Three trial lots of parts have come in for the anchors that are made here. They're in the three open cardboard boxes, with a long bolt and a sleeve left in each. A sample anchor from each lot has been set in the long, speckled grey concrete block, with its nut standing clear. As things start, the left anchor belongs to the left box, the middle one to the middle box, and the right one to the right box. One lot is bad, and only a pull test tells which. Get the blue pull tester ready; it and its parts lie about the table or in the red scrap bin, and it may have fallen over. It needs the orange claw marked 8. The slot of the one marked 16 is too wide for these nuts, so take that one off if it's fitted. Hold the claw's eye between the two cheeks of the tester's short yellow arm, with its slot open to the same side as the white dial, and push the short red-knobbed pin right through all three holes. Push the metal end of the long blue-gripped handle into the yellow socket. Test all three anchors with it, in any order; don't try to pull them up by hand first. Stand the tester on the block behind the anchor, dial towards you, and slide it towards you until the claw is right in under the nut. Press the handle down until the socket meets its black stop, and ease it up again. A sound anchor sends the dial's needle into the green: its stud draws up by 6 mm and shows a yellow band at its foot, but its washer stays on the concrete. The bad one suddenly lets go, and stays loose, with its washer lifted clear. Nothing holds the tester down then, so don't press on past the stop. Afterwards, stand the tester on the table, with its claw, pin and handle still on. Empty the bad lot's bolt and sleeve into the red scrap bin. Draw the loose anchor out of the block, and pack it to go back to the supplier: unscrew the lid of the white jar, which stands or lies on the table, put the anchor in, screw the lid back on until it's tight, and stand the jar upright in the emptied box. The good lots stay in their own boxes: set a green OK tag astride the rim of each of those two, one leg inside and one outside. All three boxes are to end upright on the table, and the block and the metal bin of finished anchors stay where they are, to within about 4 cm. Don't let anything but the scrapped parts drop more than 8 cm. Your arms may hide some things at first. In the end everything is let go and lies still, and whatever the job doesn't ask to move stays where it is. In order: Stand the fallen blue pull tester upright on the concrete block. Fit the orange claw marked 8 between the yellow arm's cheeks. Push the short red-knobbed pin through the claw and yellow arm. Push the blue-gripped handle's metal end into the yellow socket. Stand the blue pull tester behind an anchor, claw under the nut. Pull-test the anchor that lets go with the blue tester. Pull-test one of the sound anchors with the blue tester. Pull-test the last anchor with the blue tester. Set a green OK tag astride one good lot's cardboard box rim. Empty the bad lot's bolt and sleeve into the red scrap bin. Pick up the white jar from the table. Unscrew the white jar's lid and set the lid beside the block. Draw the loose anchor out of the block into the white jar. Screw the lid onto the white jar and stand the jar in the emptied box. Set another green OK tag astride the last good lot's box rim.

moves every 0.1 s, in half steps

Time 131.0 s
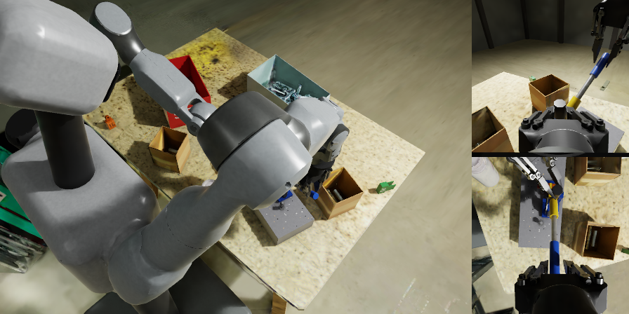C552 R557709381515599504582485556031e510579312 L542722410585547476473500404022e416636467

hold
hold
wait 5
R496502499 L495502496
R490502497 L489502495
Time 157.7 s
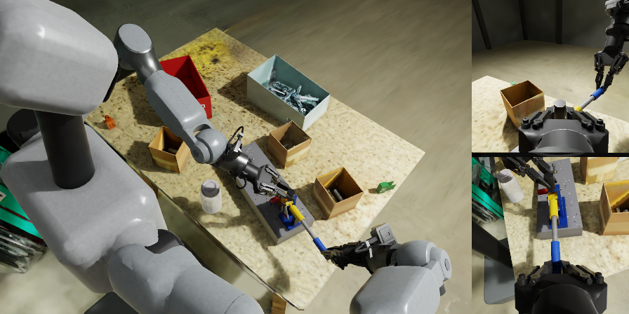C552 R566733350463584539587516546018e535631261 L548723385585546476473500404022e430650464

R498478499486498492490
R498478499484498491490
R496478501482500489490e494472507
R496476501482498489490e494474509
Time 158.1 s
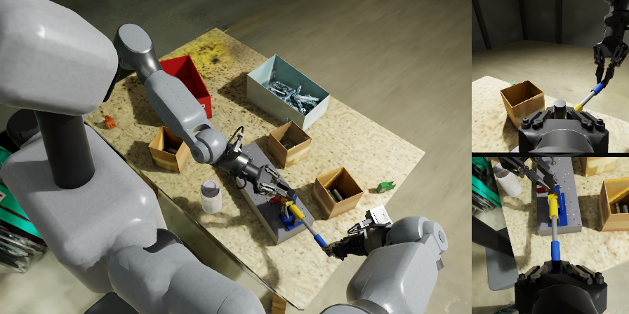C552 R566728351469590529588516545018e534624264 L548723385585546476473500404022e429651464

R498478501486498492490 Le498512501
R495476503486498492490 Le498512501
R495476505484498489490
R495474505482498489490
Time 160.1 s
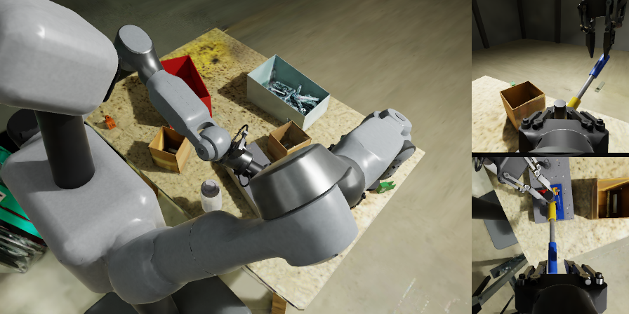C552 R567705359490599491591513540035e523589300 L551723386585547475472500404022e430652464

R521480506 L524490517e502508499
R514486504 L519490515
R510484503 L513488512
R505478504 L512484509
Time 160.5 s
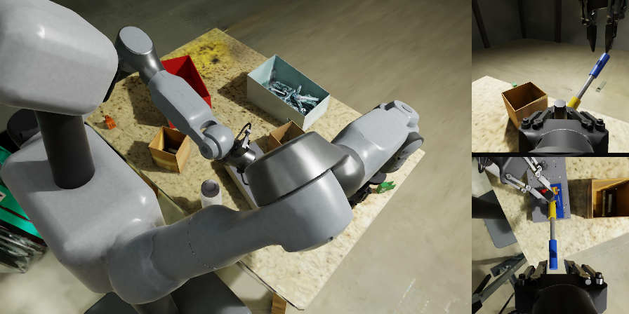C552 R569701360490599490591513540035e522588303 L553723388584548475472500404022e430653464

R509472505 L514482510
R509470505 L516478511
R509470505e488488515 L516476509
R509472505e487488517 L515474506
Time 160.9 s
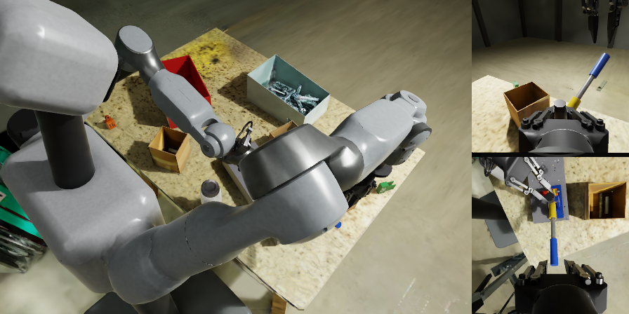C552 R571696361490599490591513540035e521586305 L553722389584548476472500404022e430652464

R508478500 L514474504
R506478502 L512466503
R504474501 L512460503
R506468502 L512454501
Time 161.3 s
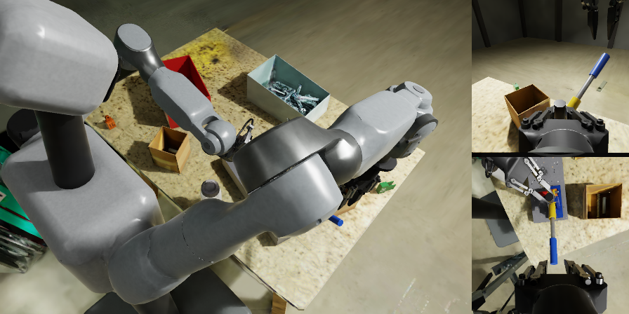C552 R571691362490599490591513540035e519585306 L554719389584548476472500404022e430650464

R506468502 L510456503
R506468502 L510454503
R506470502 L509454505
R508470502 L510454503
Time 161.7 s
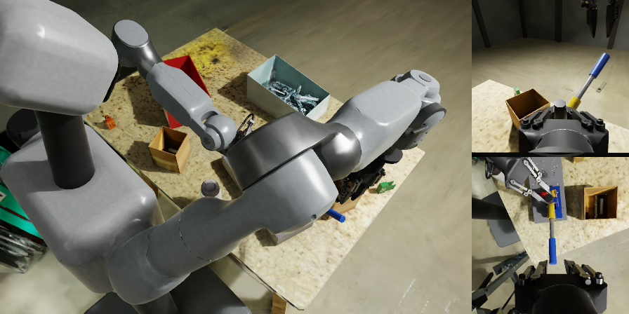C552 R572685362490599490591513540035e518584306 L554714389584548476472500404022e429648464

R506474502 L510460503
R504486501 L508470502
R502494501 L507478504e498504501
L508482502
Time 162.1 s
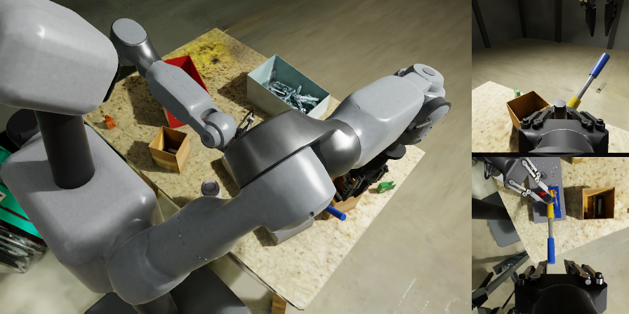C552 R573683362490599490591513540035e517583307 L554712389584548476472500404022e428647465

L510482503
L510482503
L510480503
L510480503
L510480503
L510482503
L510482503
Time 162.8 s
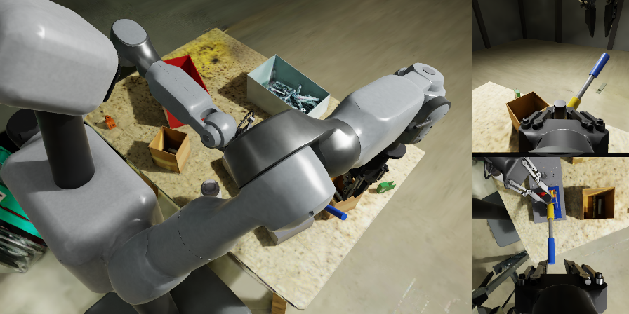C552 R573682362491599490591513540035e517583307 L554712389584548476472500404022e428648465

L507484504
L507486504
L507486504
L507486504
L507486504
L507486504
L505490504
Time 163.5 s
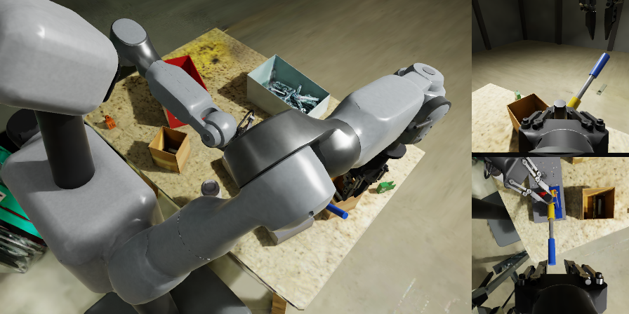C552 R573682362491599490591513540035e517583307 L555710389585547476473500404022e428647465

L503494503
hold
hold
hold
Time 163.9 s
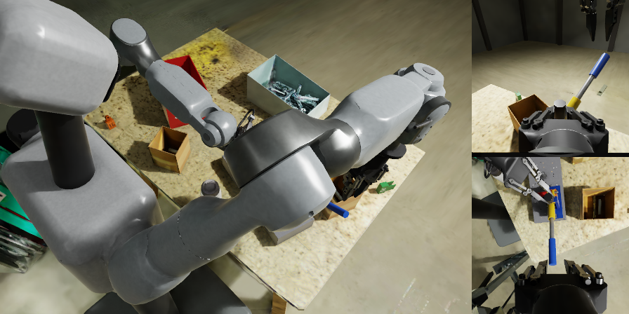C552 R573682362491599490591513540035e517583307 L555710389585547476473500404022e427646465

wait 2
L501492534500496500490e486488505
L500466616500486500490e443458518
L491426715499476498490e389428528
L475382775494468490490e350418526
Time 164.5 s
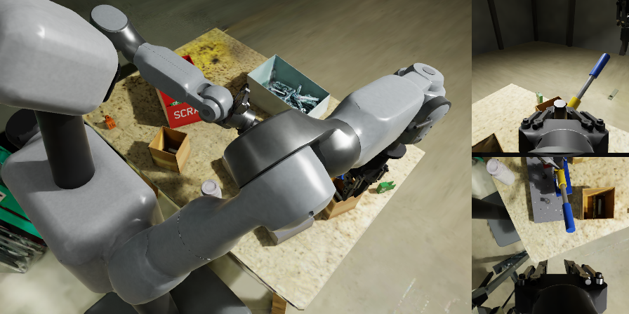C552 R573682362491599490591513540035e517583307 L553699418588545484483498401022e413638468

L455354774490468483490e339428512
L442360721491474481490e359450499
L453404636493484486490e408474494
L478464550495494495490e464490496
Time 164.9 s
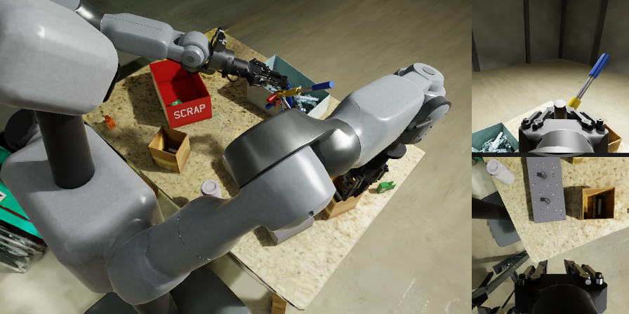C552 R573682362491599490591513540035e517583307 L544675457594534497499494400022e388629469

L495500503
L500506494
L500504494
L499504496
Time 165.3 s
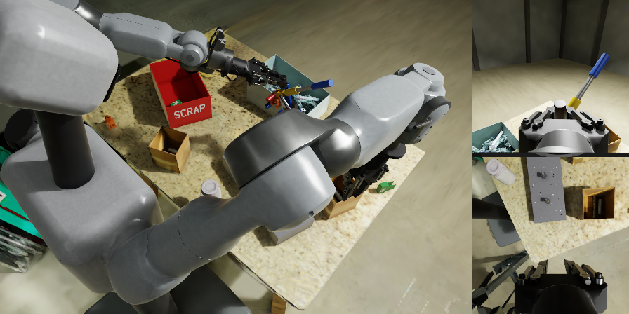C552 R573682362491599490591513540035e517583307 L544675457594534496499493400022e388628469

hold
hold
hold
hold
L488562574499484504490e496518505
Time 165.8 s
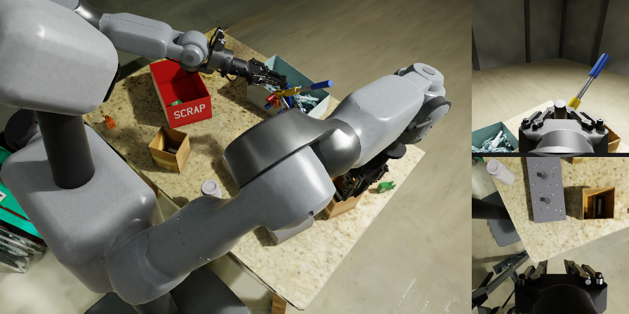C552 R573682362491599490591513540035e517583307 L544676459594534497500493400022e387630469

L433708731501448513490e488560515
L433690701502454515490e486554513
L363748722505448528490e478564511
L368698680510458517490e483556508
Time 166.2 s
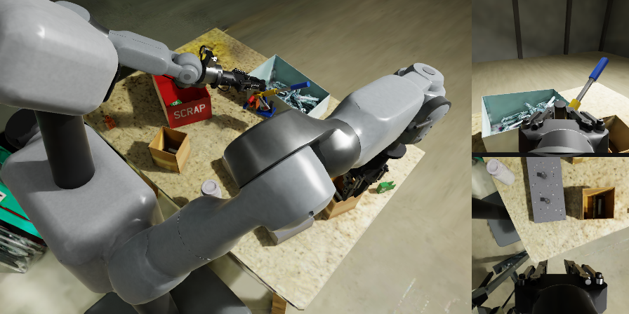C552 R573682362491599490591513540035e517583307 L526716501586542530534498406022e386639471

L387654627503470519490e484538504
L471540523500494506490
L519480493
L505494497
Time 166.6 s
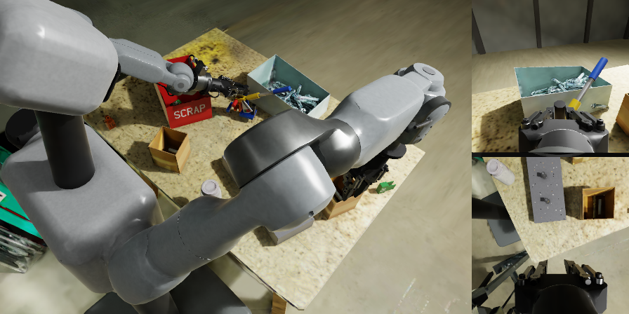C552 R573682362491599490591513540035e517583307 L517728510581546537541500409022e384643472

hold
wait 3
L496512499502500494490
L494522498505500491490
L490532497504500493490
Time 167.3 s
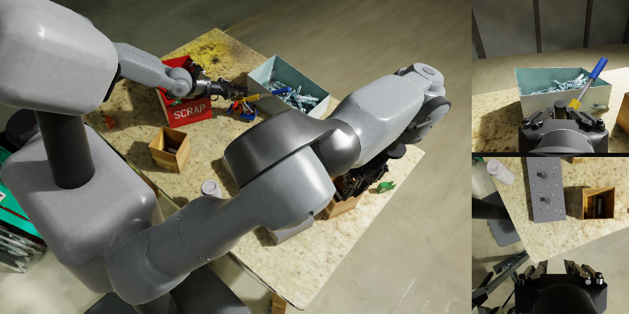C552 R573682362491599490591513540035e517583307 L517731510583542538541501409022e384645472

L494528498504500495490
L496522501
L496518499501500498490
L500508500501500496523
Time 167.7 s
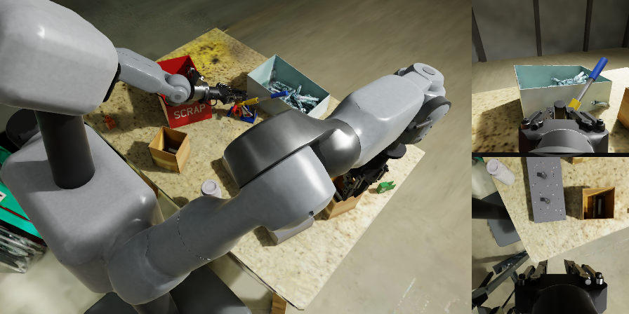C552 R573682362491599490591513540035e517583307 L516734509584539538541501409023e384648472

L500504500501500498523
L500504500499500502519
L496510499499500502505
L497510497
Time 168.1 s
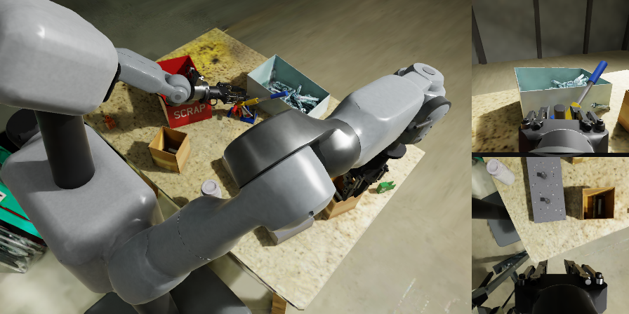C552 R573682362491599490591513540035e517583307 L517733510584538538541501409043e384648472

L497512497
L497512497
L491508495499500504516
L485506494499500504516
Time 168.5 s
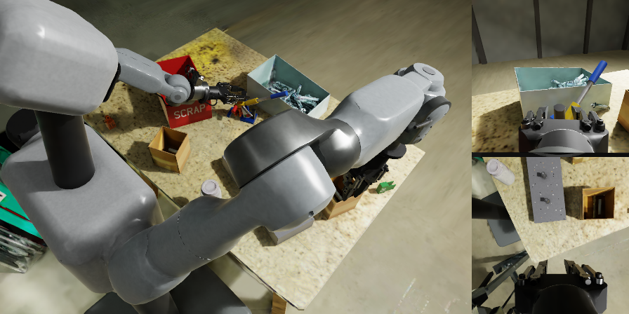C552 R573682362491599490591513540035e517583307 L516733509584538539541501409053e384648472

L485506494499500502511
L484510491
L484508491
L485506494
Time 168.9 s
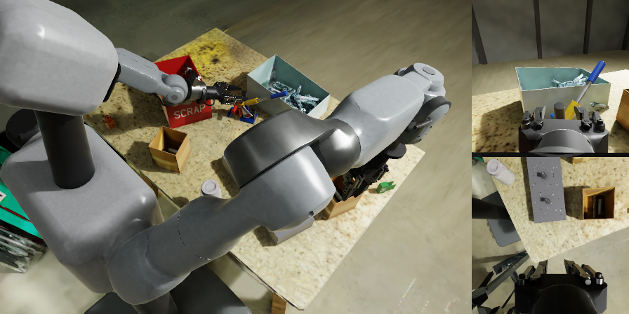C552 R573682362491599490591513540035e517583307 L514732509584538539541501409059e381648472

L489508495
L489508495
L487508494
L487508494
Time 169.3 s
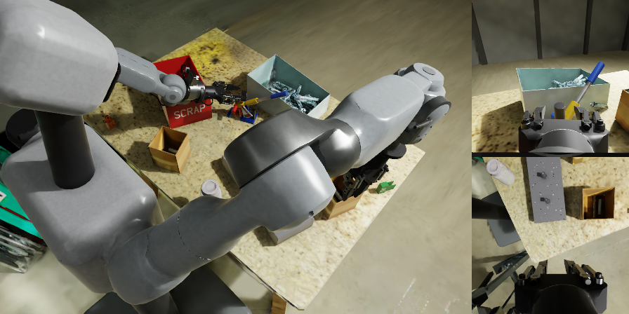C552 R573682362491599490591513540035e517583307 L513731508584537539541501409059e380647472

L488510492
L487508494
L489510495
L489510495
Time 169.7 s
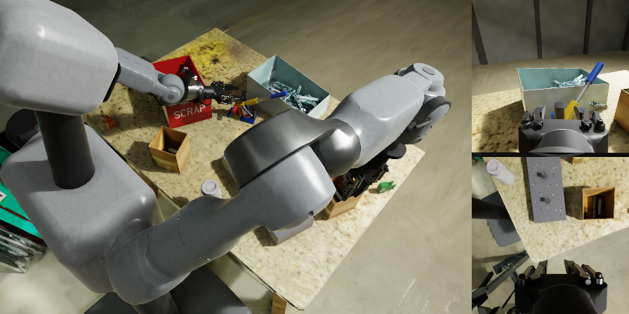C552 R573682362491599490591513540035e517583307 L512731507584537539541501409059e378647472

L487510494
L487508494
L487508494
L488508492
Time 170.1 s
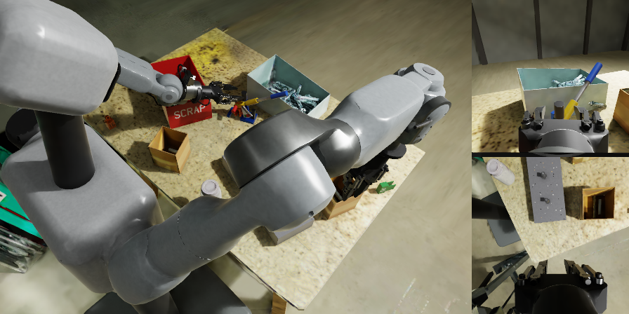C552 R573682362491599490591513540035e517583307 L510730507584537539541501409059e377646471

L489510495
L493512496
L492512498
L492512498
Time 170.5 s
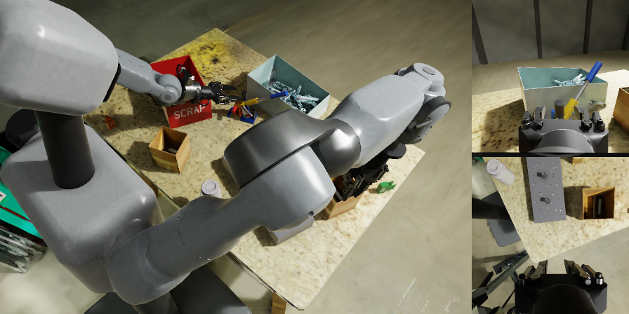C552 R573682362491599490591513540035e517583307 L509730506584538539541501409059e376646471

L497508497
L497508497
L497508497
L497506497
L497506497
L496508499
L498508499
L498508499
L496508499
L496508499
L498508499
L496504501501502502500e498494499
L487492511505508505500e493480496
L473478524508516510500e482460491
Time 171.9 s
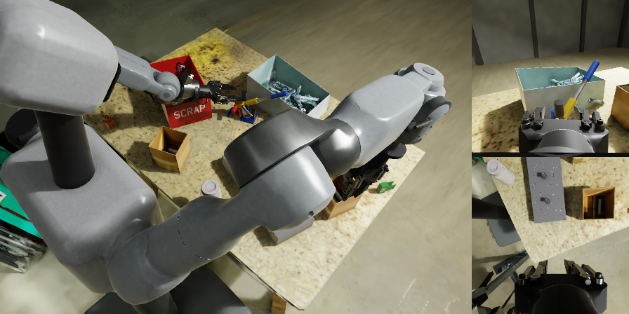C552 R573682362491599490591513540035e517583307 L508729507585539535536504407059e375643470

L454464541510518515500e471444486
L432460552512520518500e462436479
L413456555511520522500e455434473
L391460558508516523500e449436467
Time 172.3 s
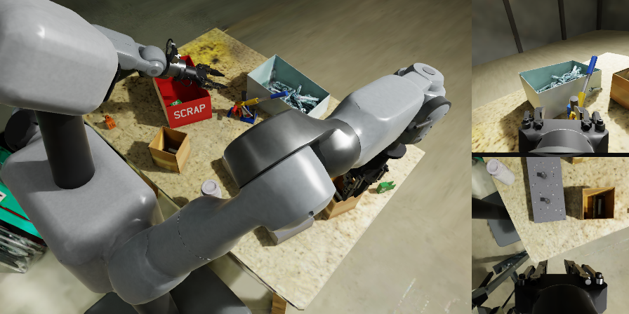C552 R573682362491599490591513540035e517583307 L494720515584549524519514403059e367631466

L384458552502512521500e447444465
L381466542499508520500e450454464
L394470533498506516500e455466467
L413480522496504514500e466478474
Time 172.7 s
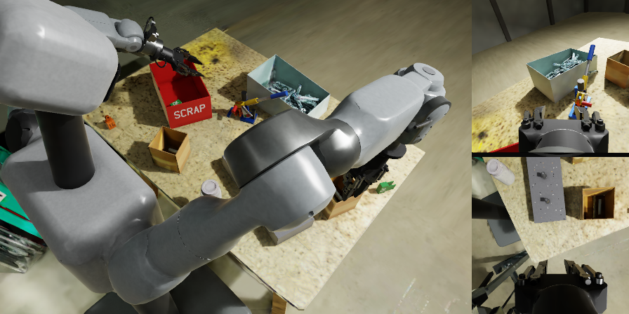C552 R573682362491599490591513540035e517583307 L472713521579559517510515402059e358622460

L444490514496500507500e479488484
L477496508e491496494
L491504502
L496504501
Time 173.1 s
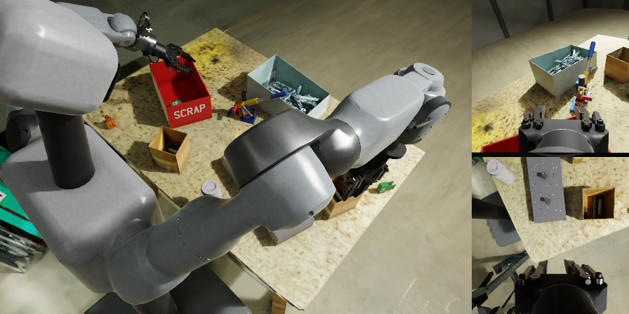C552 R573682362491599490591513540035e517583307 L467712523578561516510514401059e355621458

L498506501
L498506501
L496506499
L498504499
L498504499
L498504499
L498504499
L498504499
L498504499
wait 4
L497504503501504502500e508496502
L491514512506512510500e525494509
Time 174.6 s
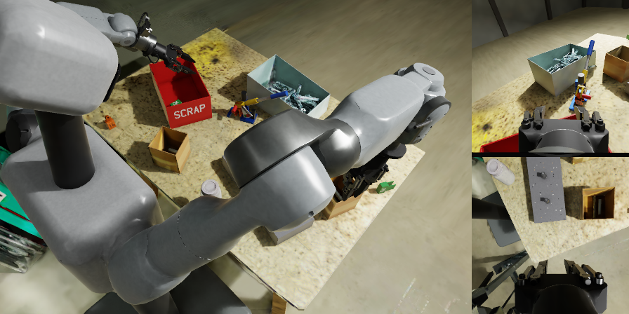C552 R573682362491599490591513540035e517583307 L467713523577563514507515401059e358620459

L484528522509522519500e547492517
L478540529511534528500e570494525
L469552531513544537500e591502531
L459564530511550542500e605512533
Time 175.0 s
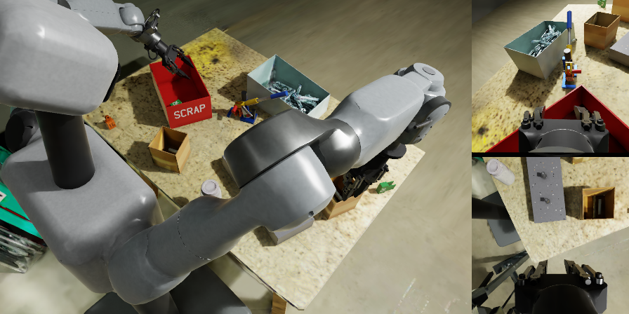C552 R573682362491599490591513540035e517583307 L461723526562578499474519405059e372620464

L450570524508554548500e613526533
L441572519504554553500e614542529
L440566515502550554500e610552522
L442554513500546552500e600558515
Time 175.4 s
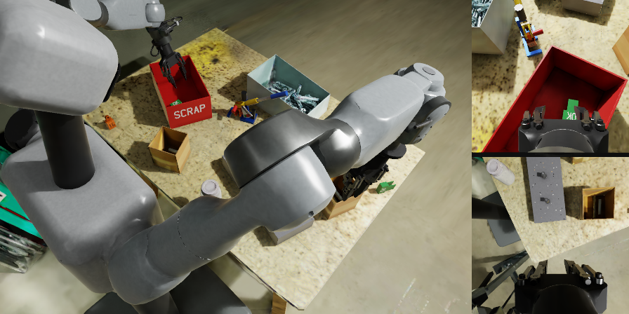C552 R573682362491599490591513540035e517583307 L448738527523595481435501424059e395628469

L449542511501538544500e582558510
L462528510499528533500e561548504
L478516506499516520500e537534502
L494506507500506506500e515514500
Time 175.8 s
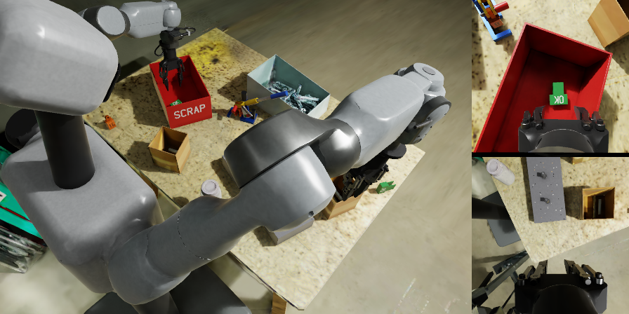C552 R573682362491599490591513540035e517583307 L441743528499598478424486437059e407637470

L499500504
hold
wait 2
L501510498
L499522496
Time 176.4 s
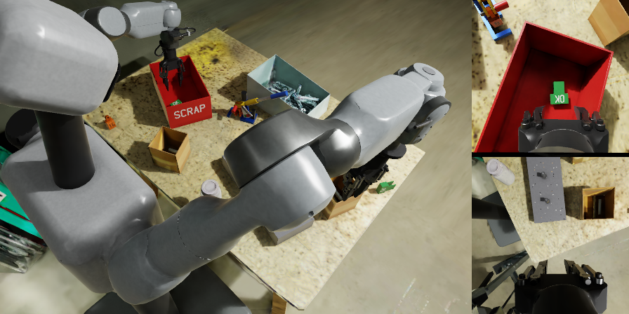C552 R573682362491599490591513540035e517583307 L441744528500598479424486437059e407637470

L498530493
L496532491
L498518493
L498518493
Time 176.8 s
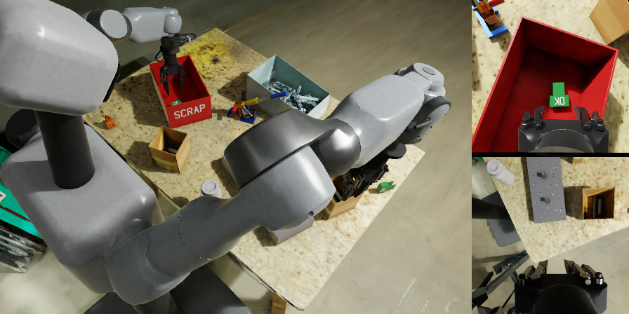C552 R573682362491599490591513540035e517583307 L441749527500598478423486437059e407639470

L499524496
L496532491
L496530491
L497518495
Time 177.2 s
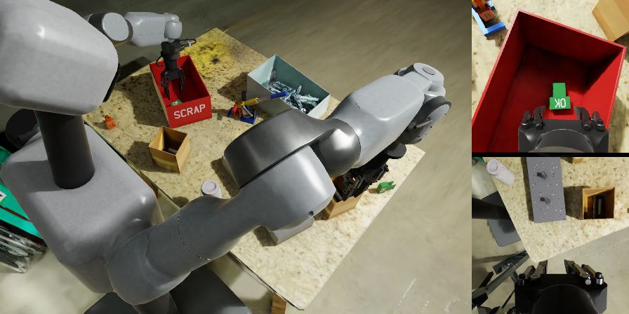C552 R573682362491599490591513540035e517583307 L441754526500598478423486437059e408641470

L499518496
L499524496
L500524494
L498526491
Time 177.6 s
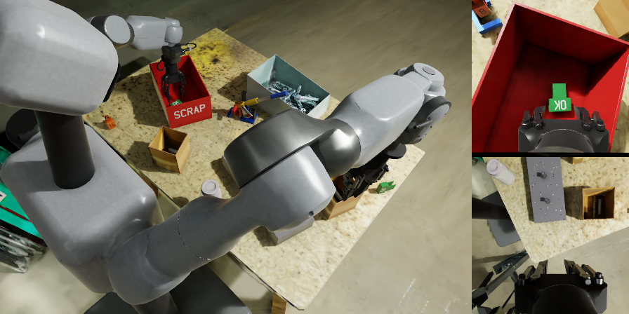C552 R573682362491599490591513540035e517583307 L441758525500598479424486437059e408643471

L498528491
L496526493
L497512497499500502460
L500502500502500501460
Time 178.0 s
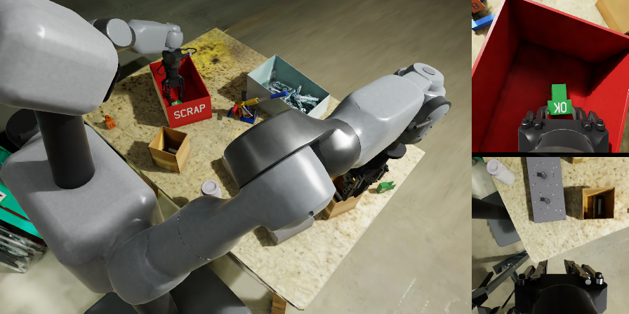C552 R573682362491599490591513540035e517583307 L440762524499598478424486437048e409645471

L502500501502500501460
L500500500500500500460
L498500499500500500460
L500500500500500500460
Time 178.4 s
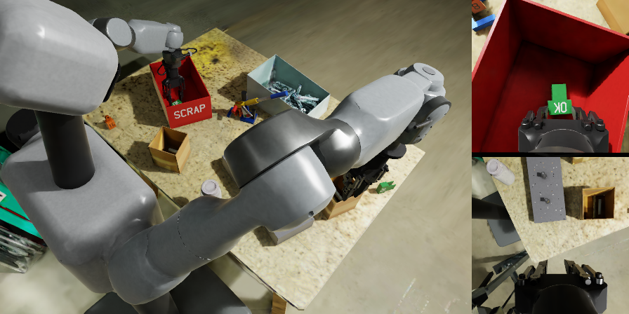C552 R573682362491599490591513540035e517583307 L441762524499598479423486437048e409644471

L499488502
L501476504
L504468507
L503470505
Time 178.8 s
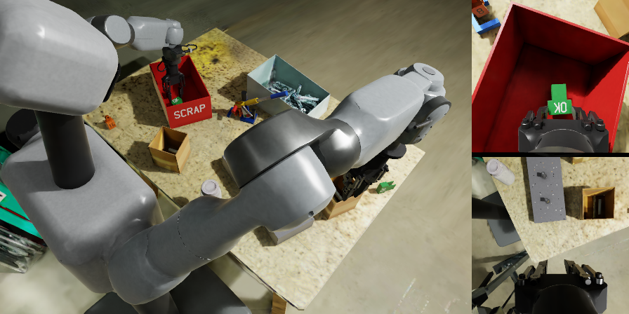C552 R573682362491599490591513540035e517583307 L441758524499598479423486437048e409642470

L501470504
L499480504
L501482504e507488498
L501476502e507486496
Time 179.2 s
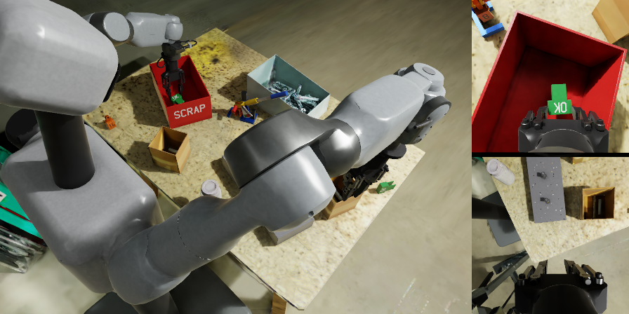C552 R573682362491599490591513540035e517583307 L441754525499598478424486437048e409640470

L502468507
L505468505
L505470504
L505480504
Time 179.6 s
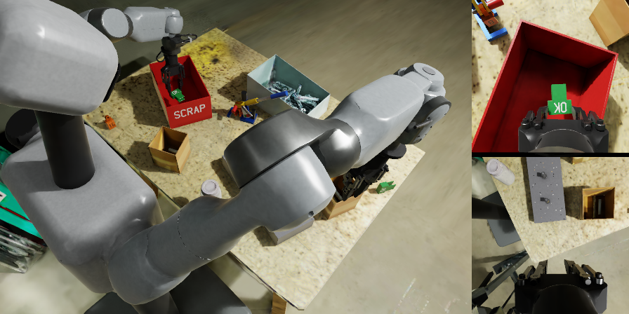C552 R573682362491599490591513540035e517583307 L442748526499598479423485437048e409637470

L503492503
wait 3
L500498500e498496499
L496494501504502501490e492488498
L493488504508506502490e484474498
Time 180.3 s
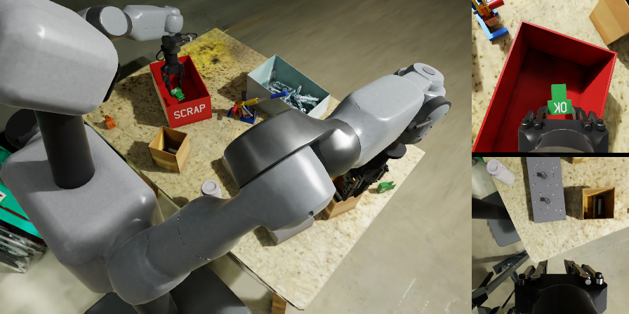C552 R573682362491599490591513540035e517583307 L441747526498598481423486438048e408634469

L491482504512510503490e476466496
L493478504516512502490e469456494
L501470502518518501490e463450490
L507464504521524499490e458448488
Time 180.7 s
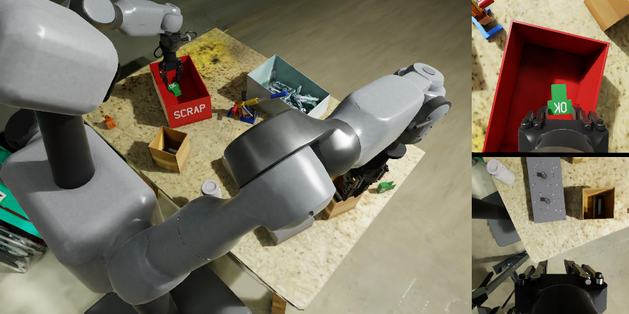C552 R573682362491599490591513540035e517583307 L440741529494600495416493446048e401626468

L520456503524528496490e452446485
L531448500527534493490e447444481
L549440497530540489490e444446478
L565432491533542486490e440450476
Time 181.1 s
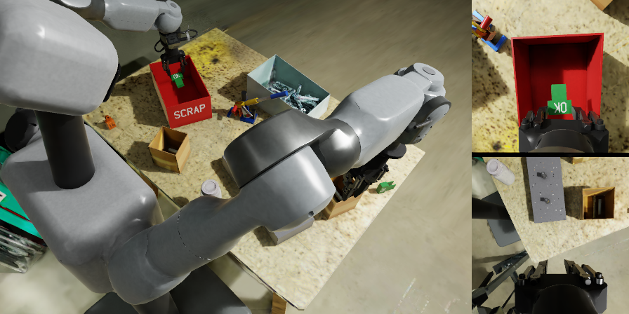C552 R573682362491599490591513540035e517583307 L447730532501598519405507469048e391615464

L577424484533544484490e441456474
L584418473534546482490e443462474
L589414464534546482490e445468475
L587416455529544483490e451474476
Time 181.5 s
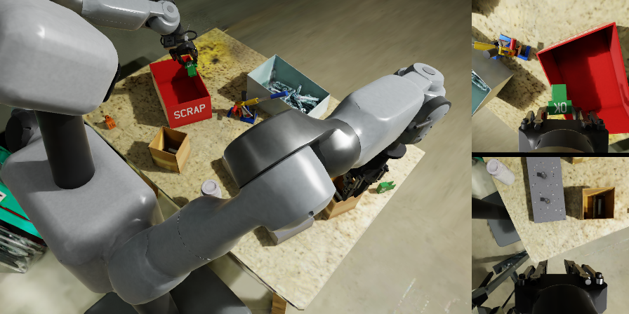C552 R573682362491599490591513540035e517583307 L464712529522589540403522505048e379607459

L582420450526538482490e458480478
L566430454523532485490e463486482
L550448460517526490490e473490486
L530470473508514494490e484494491
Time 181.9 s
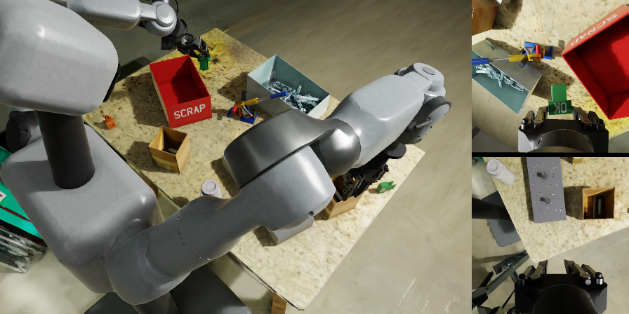C552 R573682362491599490591513540035e517583307 L476699521539580546408528528048e373604455

L512488487503506497490e493498496
L503496497
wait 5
L502500501e498502501
L505502504501502496490e495508505
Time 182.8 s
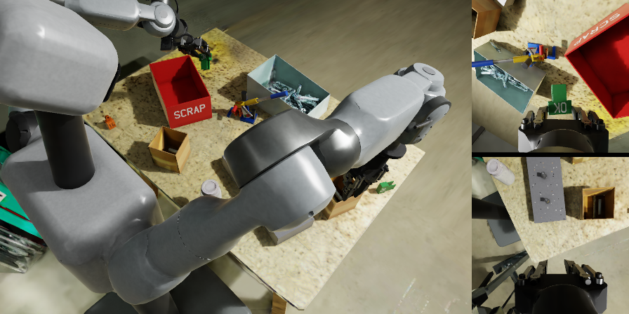C552 R573682362491599490591513540035e517583307 L477698521541578547409529531048e372605455

L512504508503506490490e487518509
L516506509504508486490e478528513
L520508510506510485490e473538515
L524506511508512479490e466548518
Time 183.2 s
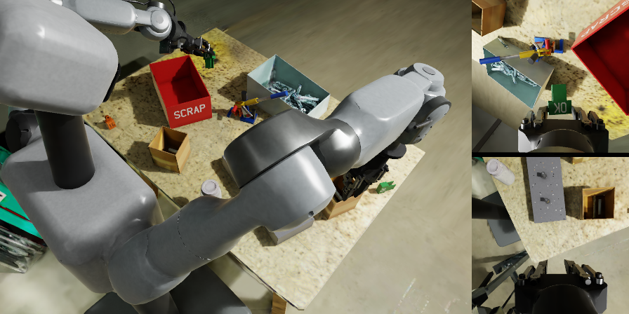C552 R573682362491599490591513540035e517583307 L481698523553571547415537538048e367611458

L525504509509514475490e460554516
L521502508511516474490e455562515
L520496503512518472490e449568511
L513494499514520473490e445572506
